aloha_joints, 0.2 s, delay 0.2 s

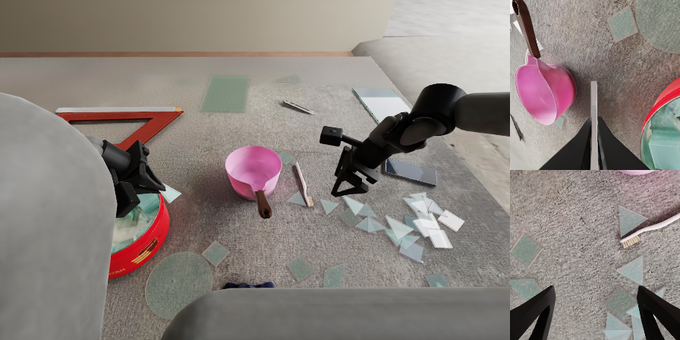R joints -66 58 -75 -106 43 38 -38, 452 -140 158, 4 42 -91, 93 -34 -11, 68. L joints -45 89 -54 -110 -35 -51 -21, 398 252 206, 15 -53 -84, -37 75 -54, 4. Torso joints 667. Base. Camera 62 59 603, 70 -1 -72, -1 -100 0
[-0.782, 1.548, -0.935, -1.916, -0.606, -0.897, -0.372, 0.05, -1.144, 1.017, -1.315, -1.856, 0.744, 0.655, -0.658, 0.76, 0.667, 0.000, 0.000, 0.000]

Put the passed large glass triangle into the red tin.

[-0.755, 1.595, -0.935, -1.828, -0.590, -0.920, -0.329, 0.00, -1.141, 0.949, -1.317, -1.751, 0.714, 0.767, -0.660, 0.77, 0.667, 0.000, 0.000, 0.000]
